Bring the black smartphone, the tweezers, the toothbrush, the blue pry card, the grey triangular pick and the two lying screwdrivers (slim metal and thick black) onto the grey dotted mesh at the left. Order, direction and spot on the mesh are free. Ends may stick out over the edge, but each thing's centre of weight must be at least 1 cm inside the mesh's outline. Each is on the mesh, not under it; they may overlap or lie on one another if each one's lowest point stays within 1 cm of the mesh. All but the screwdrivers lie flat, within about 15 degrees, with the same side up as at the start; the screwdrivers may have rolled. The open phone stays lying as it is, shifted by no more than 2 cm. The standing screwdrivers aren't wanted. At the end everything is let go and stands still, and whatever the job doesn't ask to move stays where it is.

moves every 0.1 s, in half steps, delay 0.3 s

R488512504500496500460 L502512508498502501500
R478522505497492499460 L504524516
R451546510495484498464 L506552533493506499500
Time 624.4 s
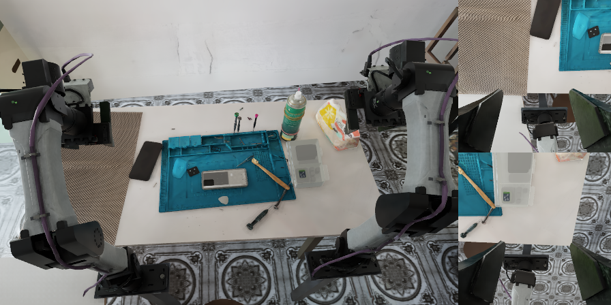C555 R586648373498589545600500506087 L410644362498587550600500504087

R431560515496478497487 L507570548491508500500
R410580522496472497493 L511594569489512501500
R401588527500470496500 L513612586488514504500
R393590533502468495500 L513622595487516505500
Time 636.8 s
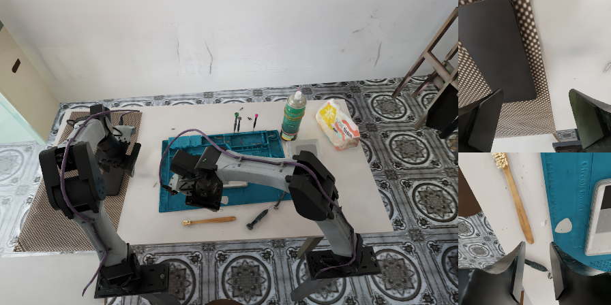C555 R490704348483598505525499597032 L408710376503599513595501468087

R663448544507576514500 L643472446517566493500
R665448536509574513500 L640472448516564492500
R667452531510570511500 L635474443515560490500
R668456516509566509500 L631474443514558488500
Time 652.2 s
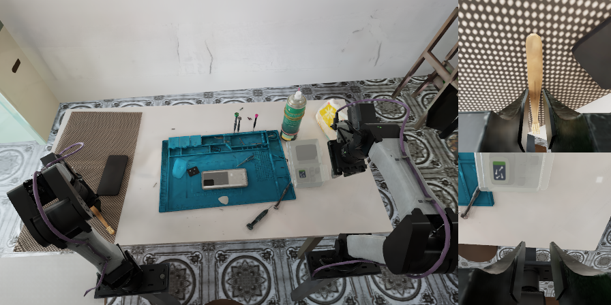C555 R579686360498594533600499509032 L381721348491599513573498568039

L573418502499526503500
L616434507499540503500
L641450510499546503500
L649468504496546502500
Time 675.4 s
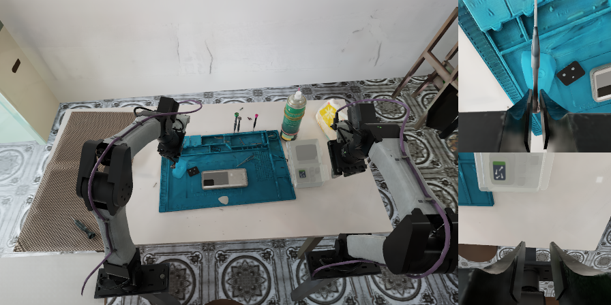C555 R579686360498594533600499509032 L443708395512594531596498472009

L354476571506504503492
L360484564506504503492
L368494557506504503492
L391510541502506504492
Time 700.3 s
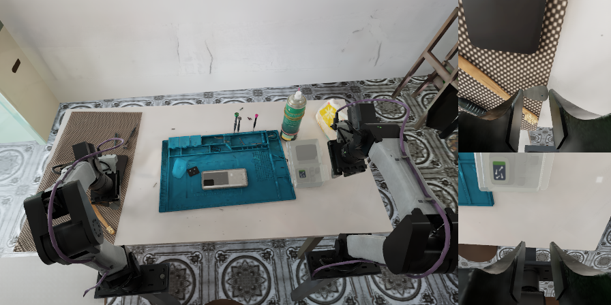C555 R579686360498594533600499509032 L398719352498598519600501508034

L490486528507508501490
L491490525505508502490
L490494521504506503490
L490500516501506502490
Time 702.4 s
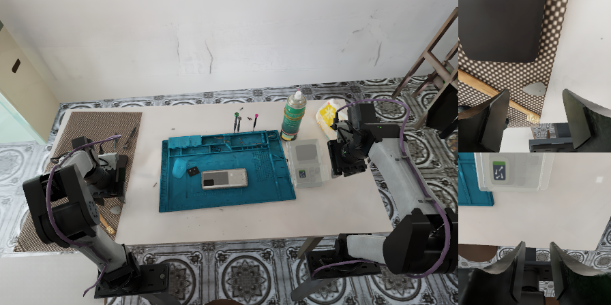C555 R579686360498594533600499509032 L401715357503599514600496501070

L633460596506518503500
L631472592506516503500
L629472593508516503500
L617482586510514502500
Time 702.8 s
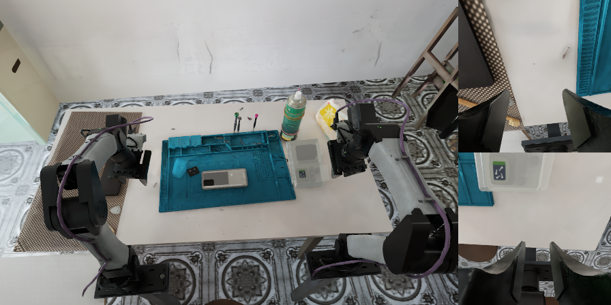C555 R579686360498594533600499509032 L422709372505598517599498483070

L604492579510514502500
L581502561508510503500
L567506555508508503500
L548498545510506502500
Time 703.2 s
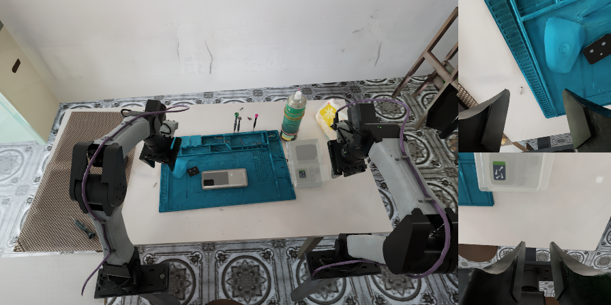C555 R579686360498594533600499509032 L443711386508598517596497472070

L537488541512504501500
L526476532513502500500
L519470528513502500500
L516468526513500500500
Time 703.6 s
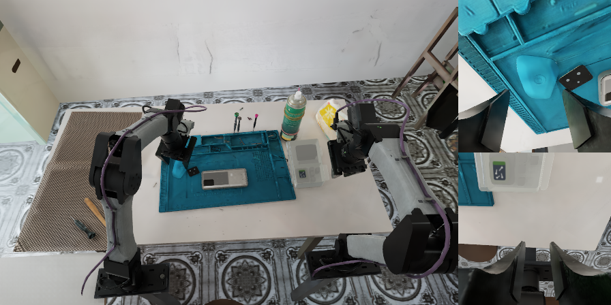C555 R579686360498594533600499509032 L450717390508599514595497468070

L515468524513500500500
L515468524513500500500
L515468524513502500500
L514470522513502500500
L508476516511500499500
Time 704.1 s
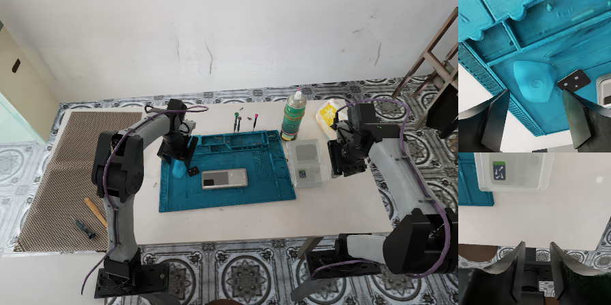C555 R579686360498594533600499509032 L451717391508599514595497468070

L503482510507500501500
L499482507
L500482504
L501486502
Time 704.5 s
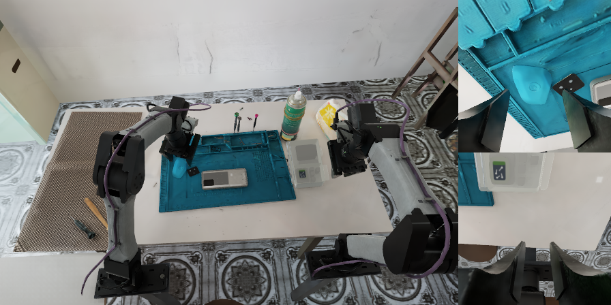C555 R579686360498594533600499509032 L453716393507598518594499467070

L500488500
L500488500
L502492499
hold
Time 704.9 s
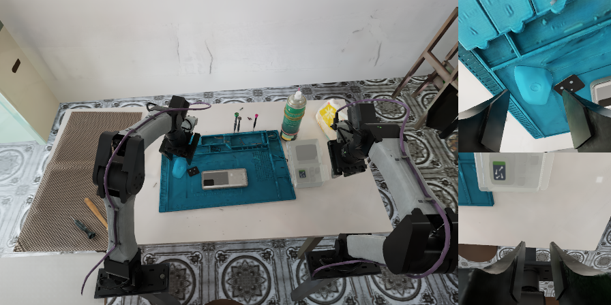C555 R579686360498594533600499509033 L452715394507598519594500467070

hold
hold
L499502498
hold
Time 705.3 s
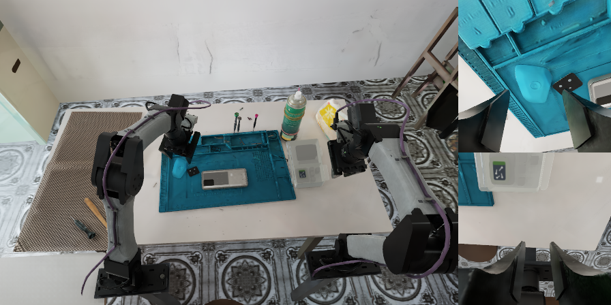C555 R579686360498594533600499509033 L453713394507598521594500467070

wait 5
L496514505496498500500
L491526509494496501500
L490536512492494502500
L492554506488494502500
L492564497484496504500
L492566493484496504500
L492554493486496503500
L494548497488496504500
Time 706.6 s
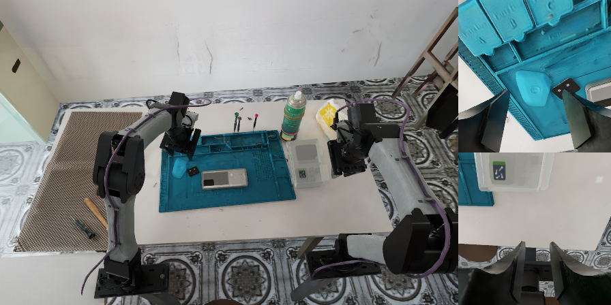C555 R579686360498594533600499509032 L453714397507598521595500467070

L494546497490496503500
L493546495490498503500
L493544495490498503500
L494542492488498504500
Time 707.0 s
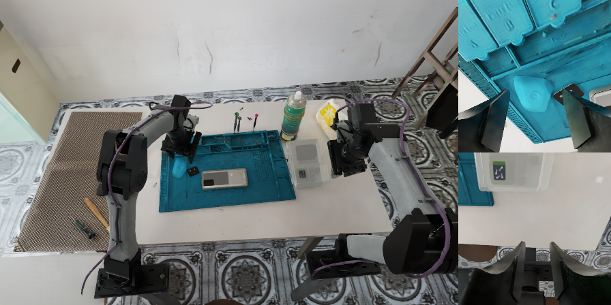C555 R579686360498594533600499509032 L453717396507598519595499468070

L493542490488498504500
L492538493490498503500
L493536495492498502500
L493532495492498502500
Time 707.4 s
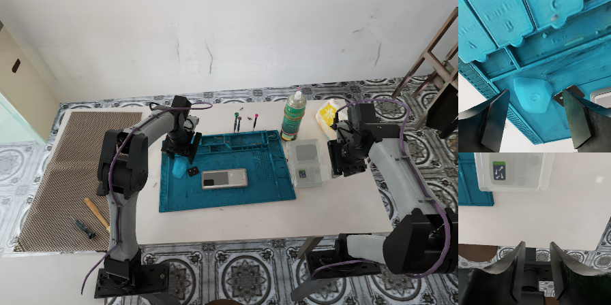C555 R579686360498594533600499509032 L453718396507598518595499468070

L494520497
L495510498
L496510497
L496510497
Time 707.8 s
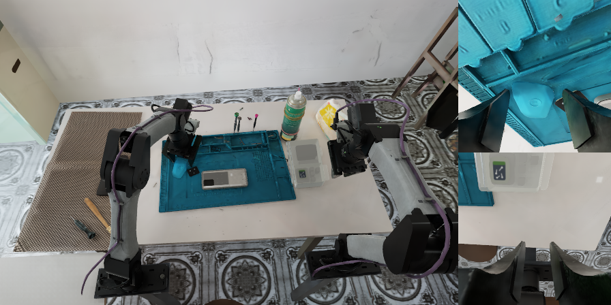C555 R579686360498594533600499509033 L453721396506599515595499468070

L495510496
L495510496
L495508496497500499460
L495506496497500499460
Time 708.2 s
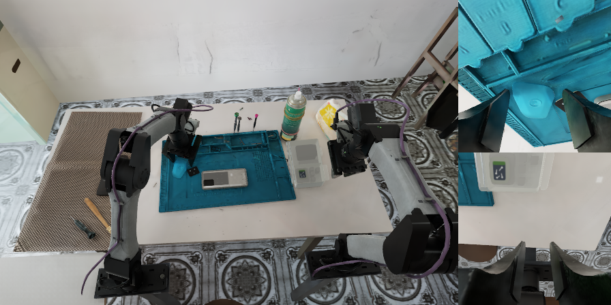C555 R579686360498594533600499509032 L453721396505599515595499469070

L498506496497500499460
L500506496497500499460
L500506496497500499460
L500506496
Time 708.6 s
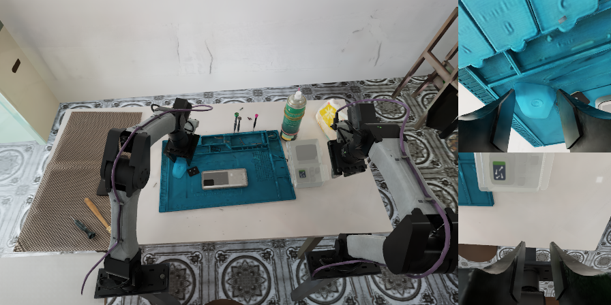C555 R579686360498594533600499509032 L453721396505599515595500469054

L500506496
L500506496
L500506496
L500506496
L498490496
L498476496
L499450498
L501424497
L485414497
L467414492499498498490
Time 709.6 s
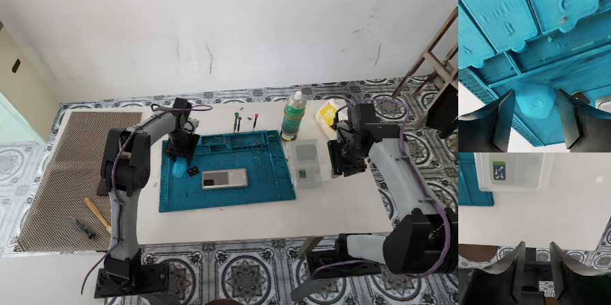C555 R579686360498594533600499509033 L452721396505599514595500469054

L426424487499492498490
L394424487502490499490
L367422490508490498490
L354418492512492498490
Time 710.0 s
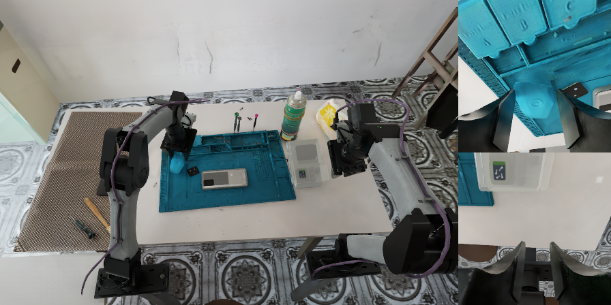C555 R579686360498594533600499509032 L448715397504599512596500473054

L350420490514494497490
L354428488512496498490
L358440488512498496490
L361442493512498498490
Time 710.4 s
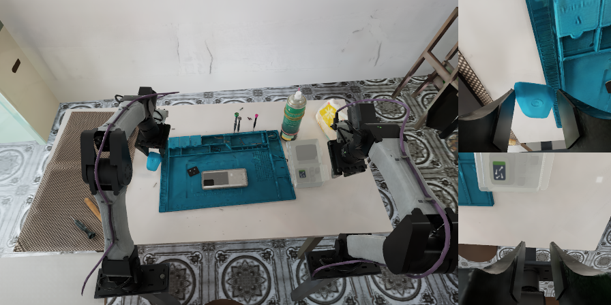C555 R579686360498594533600499509032 L422710399501599515599501486054

L361450502512498498490
L360464507512498498490
L368492501508498498490
L376516495504500498490
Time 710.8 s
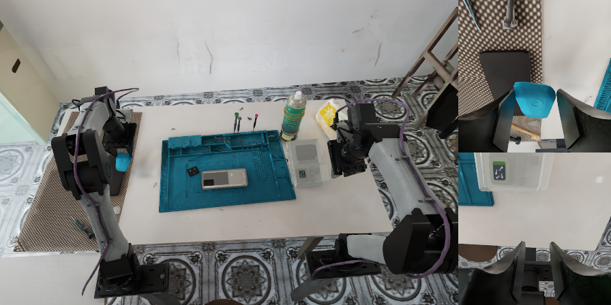C555 R579686360498594533600499509033 L395706398499598518600502497054

L401526495501502497490
L419526504504504498490
L451530505501506497490
L473534505498508496490
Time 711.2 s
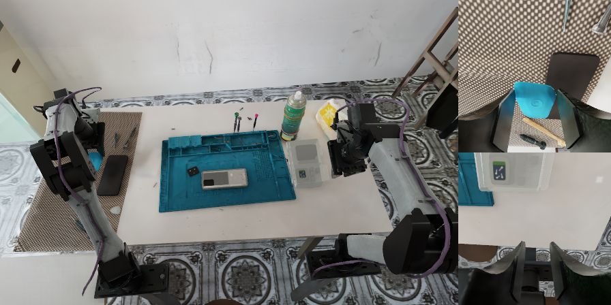C555 R579686360498594533600499509033 L370710397497598520600502506054

L492528506498508496490
L501520506500510496490
L501510506501508497490
L499506507502508499490
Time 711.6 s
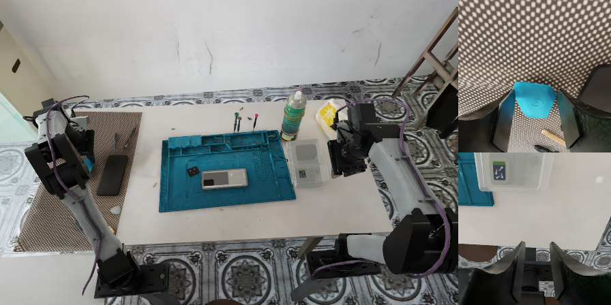C555 R579686360498594533600499509033 L363720396498599516600500507054

L499506507502508499490
L500506504502508499490
L502506504502508499490
L502506504502508499490
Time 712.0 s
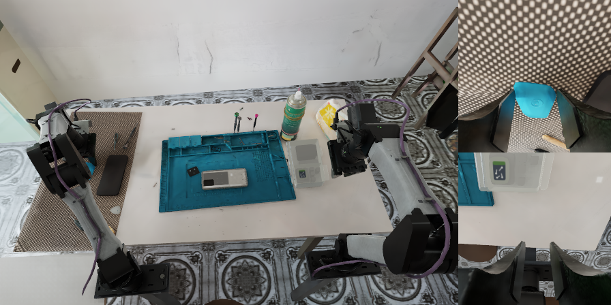C555 R579686360498594533600499509033 L363722395499599514600500507054

L502506504502508499490
L502506504502508499490
L502506504502506499490
L502506504502506499490
L502492504502506499520
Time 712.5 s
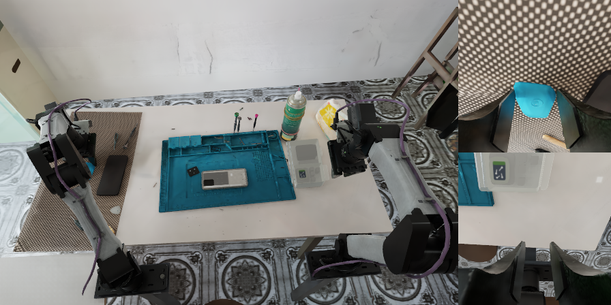C555 R579686360498594533600499509033 L363722395499599514600500506054

L502476504502504499520
L504454503504504498518
L498434501505502502500
L507414492513502504500
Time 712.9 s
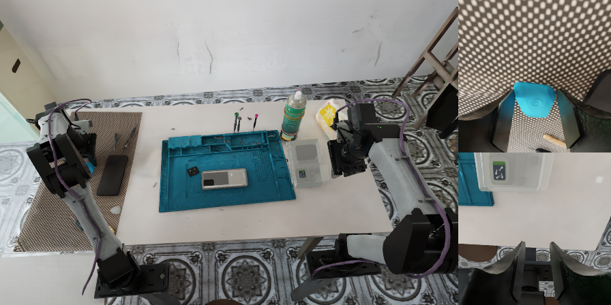C555 R579686360498594533600499509033 L364721396502599514600498505072

L518402479518502504500
L529386474524502503500
L525364487535502507500
L518366500540502508500
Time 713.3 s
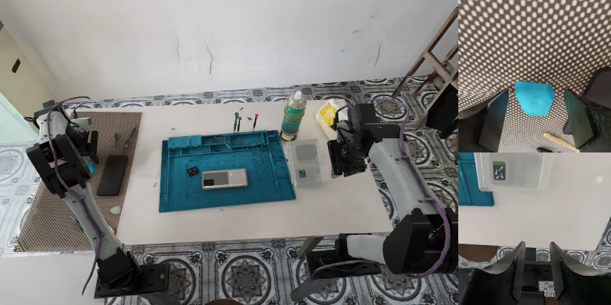C555 R579686360498594533600499509033 L365720394502599514600497505073

L518382500538500507500
L516408501530502505500
L514426502524502503500
L512438505520502503500
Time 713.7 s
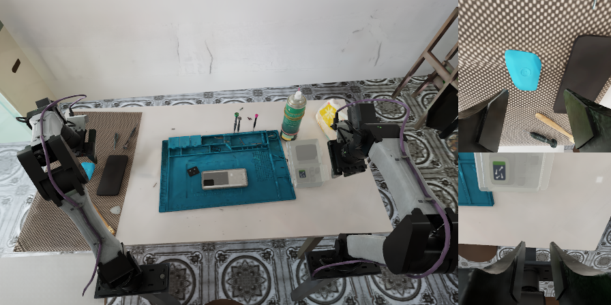C555 R579686360498594533600499509033 L368706390501597524600498504073

L509444504517500502500
L506444503515500503500
L505442504515500503500
L506442503515500503500
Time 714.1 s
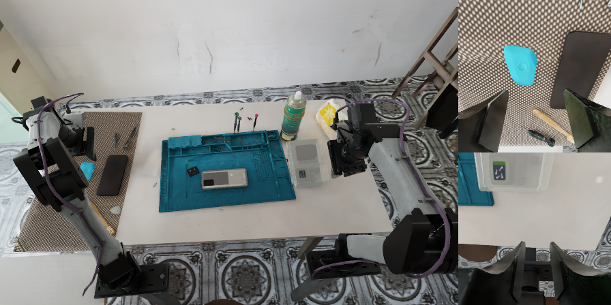C555 R579686360498594533600499509033 L369704390501596528600498504073

L506442503516500505500
L506446503513500504500
L502458504511500503500
L500476504508500503500
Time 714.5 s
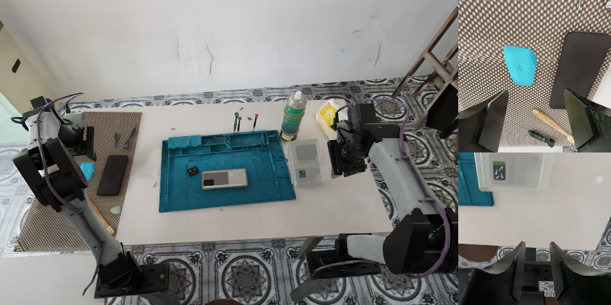C555 R579686360498594533600499509033 L370702390501595530600498504073

L501494502
hold
hold
hold
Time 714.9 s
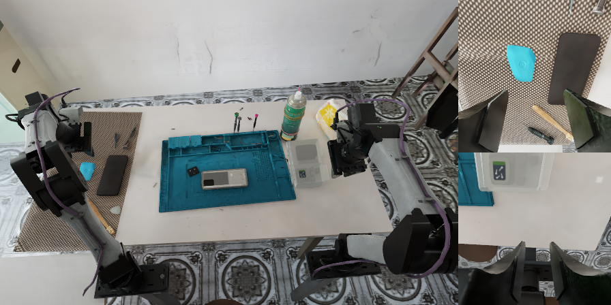C555 R579686360498594533600499509033 L370697390500594535600499503073

hold
hold
hold
hold
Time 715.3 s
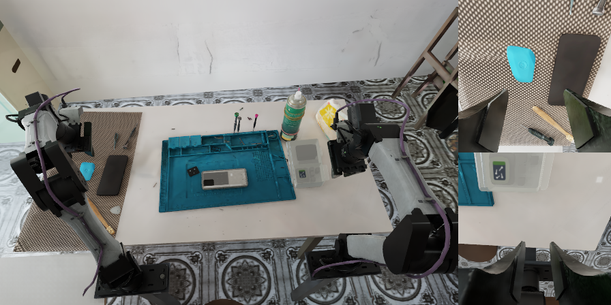C555 R579686360498594533600499509033 L370697390499594535600499503073

hold
hold
hold
hold
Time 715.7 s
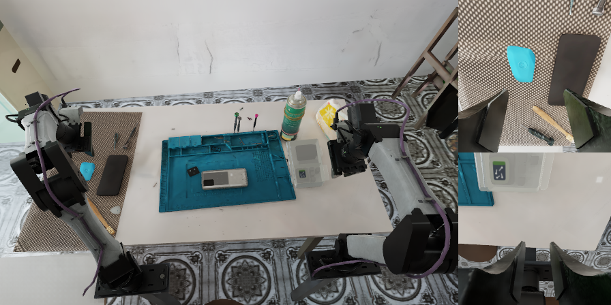C555 R579686360498594533600499509033 L370697390499594535600499503073

hold
hold
hold
hold
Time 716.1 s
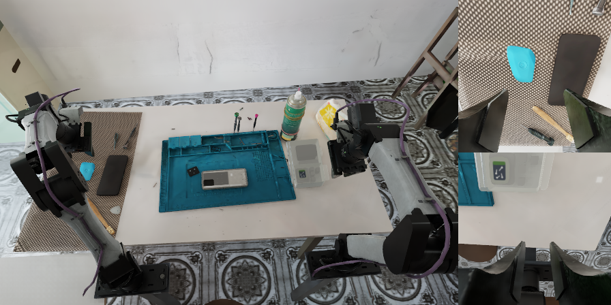C555 R579686360498594533600499509033 L370697390499594535600499503073

done
